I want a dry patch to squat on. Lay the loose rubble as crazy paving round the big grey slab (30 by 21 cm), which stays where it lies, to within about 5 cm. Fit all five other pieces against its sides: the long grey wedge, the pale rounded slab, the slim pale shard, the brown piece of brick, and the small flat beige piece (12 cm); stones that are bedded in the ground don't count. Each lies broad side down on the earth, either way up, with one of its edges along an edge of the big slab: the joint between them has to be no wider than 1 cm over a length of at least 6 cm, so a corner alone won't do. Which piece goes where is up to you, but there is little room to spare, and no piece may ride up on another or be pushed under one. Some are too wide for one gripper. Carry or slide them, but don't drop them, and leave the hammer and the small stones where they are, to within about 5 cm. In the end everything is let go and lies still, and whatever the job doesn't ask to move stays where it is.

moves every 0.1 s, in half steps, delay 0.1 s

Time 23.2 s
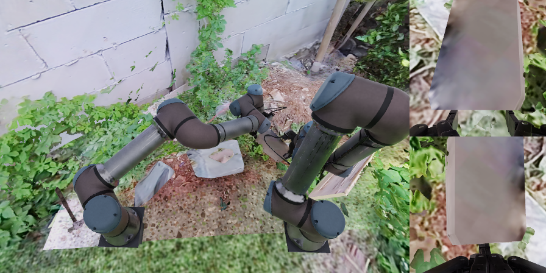C557 R606777395494600508582500558000 L576786436521594472424497435065

R499470508 L513456494
R498448512 L513432498
R496428513 L513412498
R496428513 L511414497
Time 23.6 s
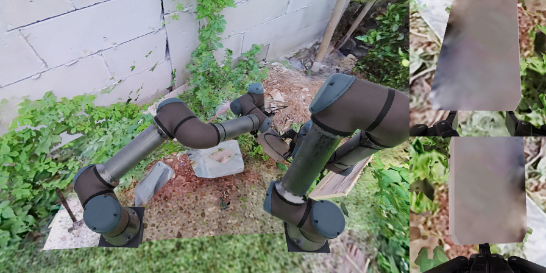C557 R606774395494600507582501557000 L576783436520594472424497435065

R496432511 L509422497
R497450509 L508440494
R497468509 L508458494
R497480509 L508472494
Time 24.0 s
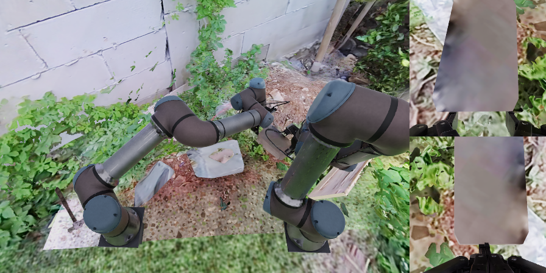C557 R606767396494600507582501557000 L577775437520594472425497434065

R497490508 L508480494
R497494508 L509486492
R497496508 L509486492
R497496508 L509488492
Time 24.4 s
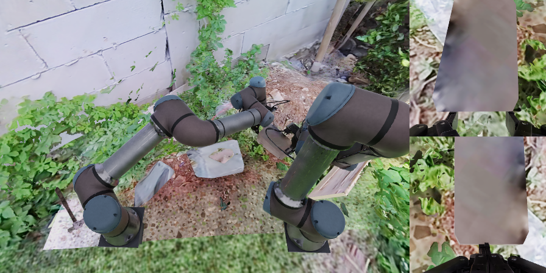C557 R606765396494600507582501557000 L577773437520594473425497434065

R497496508 L509488492
R497496508 L509488492
R497496508 L509488492
R497496508 L509488492
R497496508 L509488492
R497498508 L509488492
R497498508 L509488492
R497498508 L509488492
R494496506502502501500 L507488492
R489496507 L508488490499504497500
R478496503501508503500 L502488488498508499500
R469494498499510504500 L498488487497512501500
R452494493498518506500 L490488486495518503500
R439492486497522508500 L486488485494524504500
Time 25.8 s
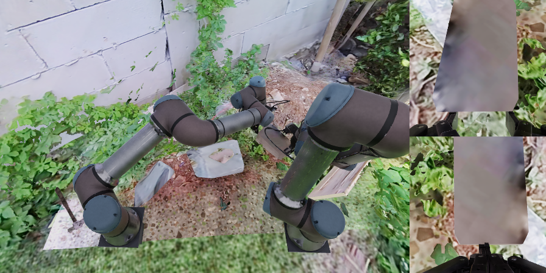C557 R604765395494600506584501555000 L576773437519594472423496436065

R428492482497526509500 L480492483492528506500
R418492481497530509500 L474496483492532506500
R411494481496532511500 L472496482491534508500
R409494482496532511500 L470496482491534508500
